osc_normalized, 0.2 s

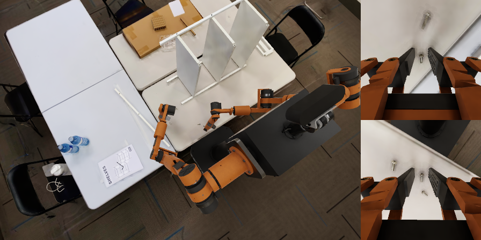R 243 48 23, 3 2 -100, -43 90 0, 29. L 476 296 15, 3 1 -100, -54 84 0, 28. Camera 106 378 1400, 21 -13 -97, -54 -84 0

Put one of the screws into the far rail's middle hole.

[0.000, 0.000, 0.000, 0.000, 0.000, 0.000, 0.22, 0.000, -0.001, 0.007, -0.001, 0.001, 0.004, 0.27]
